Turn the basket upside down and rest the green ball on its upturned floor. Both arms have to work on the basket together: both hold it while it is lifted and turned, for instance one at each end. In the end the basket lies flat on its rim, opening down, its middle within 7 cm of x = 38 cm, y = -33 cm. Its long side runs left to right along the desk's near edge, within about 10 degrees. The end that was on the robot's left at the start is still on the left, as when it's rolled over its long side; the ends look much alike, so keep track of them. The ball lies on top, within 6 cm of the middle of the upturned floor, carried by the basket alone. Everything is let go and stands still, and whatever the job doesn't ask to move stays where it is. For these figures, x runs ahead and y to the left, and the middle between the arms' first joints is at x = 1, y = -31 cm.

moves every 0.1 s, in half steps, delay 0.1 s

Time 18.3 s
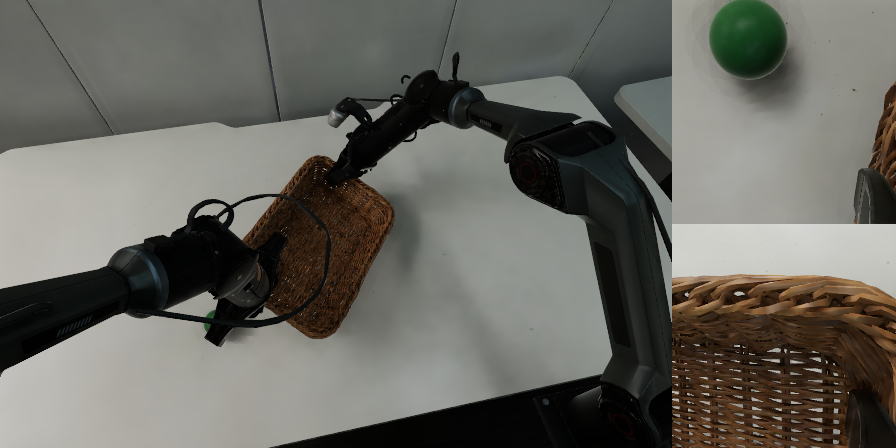C558 R501648365432572486529544585013 L475644303500598520551483584013

R500506498
R500504498
R500504498
R500504498
R498504498
R498504498
hold
R498502498
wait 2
R508482499507506507490 L498486510509508506490
R516462501511512516490 L495472515516516513490
R528442503517514517507 L491456525521524518490
R535424506520516514500 L492444533527530517490
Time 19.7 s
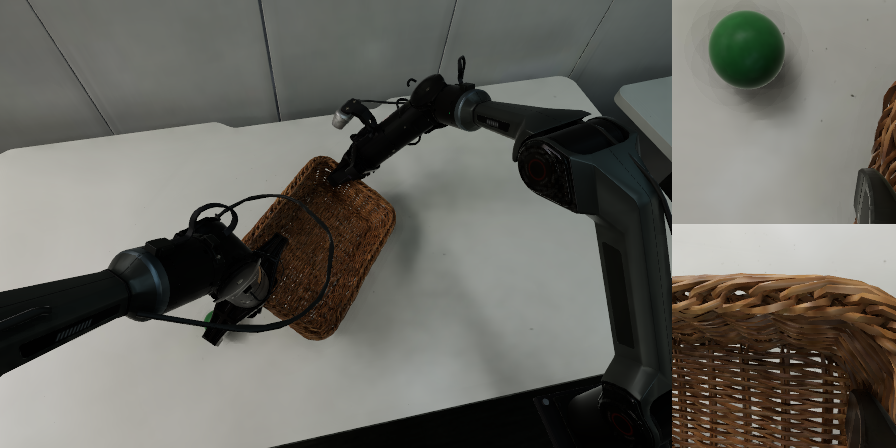C558 R503647365429570490531543585013 L474643304497597522555483582013

R543420510519516506500 L492444541528534515490
R547420509518516499500 L494450544528536513490
R550436505517516495500 L496464546528540513490
R551450501516514491500 L496476546526544515490
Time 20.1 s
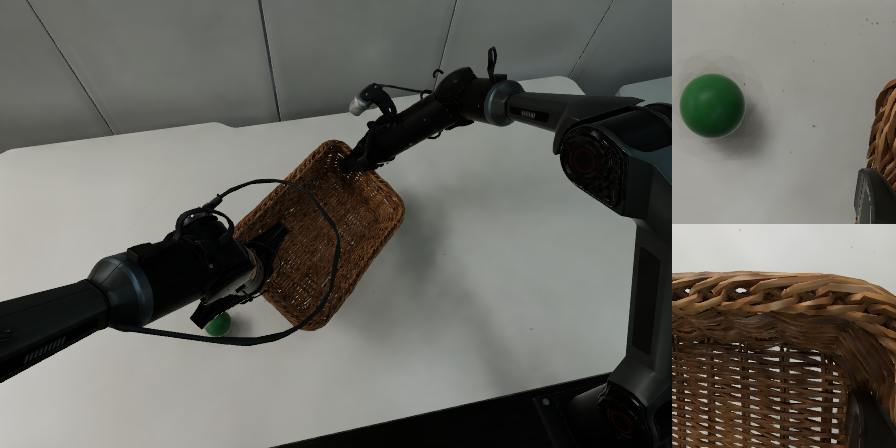C558 R509637366428569504540537584014 L473636309496593536567476570012

R549462497514512490500 L496486544524546514490
R548470493512512490500 L496492542523548516490
R547472490510512492500 L498492542521550518490
R547472490510514492500 L500492543521552518490
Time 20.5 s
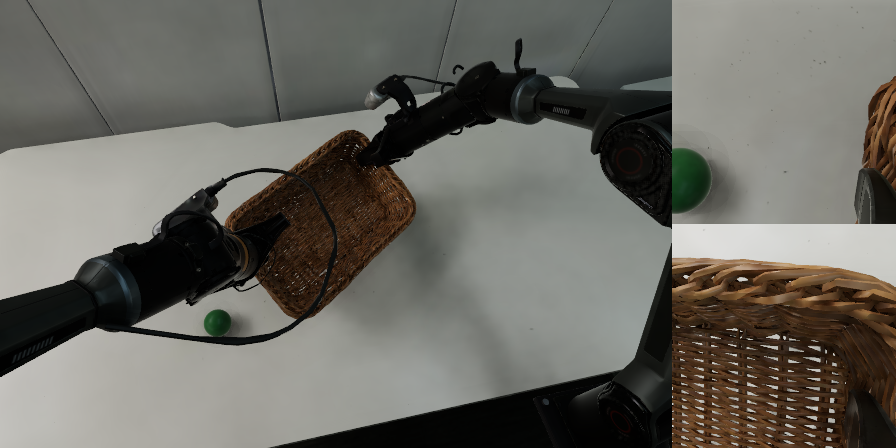C558 R516634366433573514550530581014 L471635316499588547579472554012

R546474492509516494500 L506492544521552518490
R546474494507516493500 L513494543519554518490
R546478492507514493500 L514494543521556518490
R546480494508514491500 L518494544521558520490
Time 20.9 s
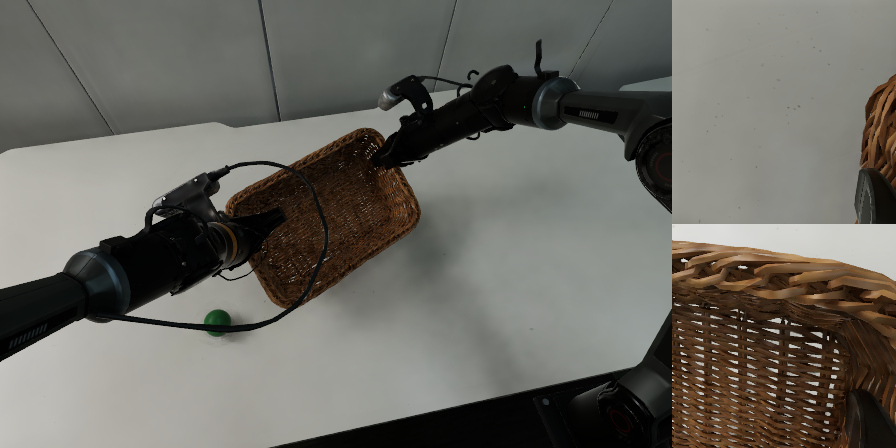C558 R523632364438576522560527575013 L470634323505583555589471536012

R547480496510516492500 L524494547523558520490
R549480499510518492500 L526492549525560521490
R549478501512518490500 L529492552529560521490
R550478503512520488500 L531490554531560522490
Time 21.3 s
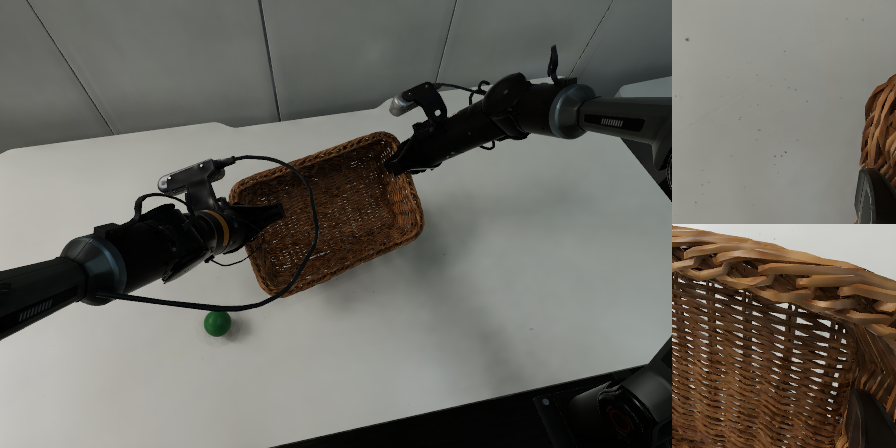C558 R529633361444579526569526568013 L469634331512579561595473516012

R552478505513522486500 L534490559535558523490
R554478506511522484500 L536490561536556525490
R549474511511518482500 L537486555538546525490
R538474515511510486500 L532486538534536525490
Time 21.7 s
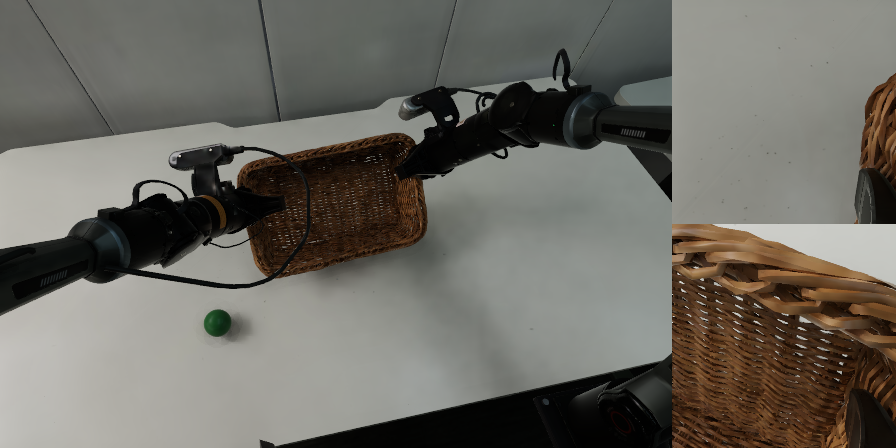C558 R534632359454583533579520558014 L471633341521571568597476495012

R534472516511506486500 L525484539536526525490
R526474515510502490500 L522488526528520523490
R519472520508498487500 L514488523530510524490
R512474523505492483500 L508488522532500524490
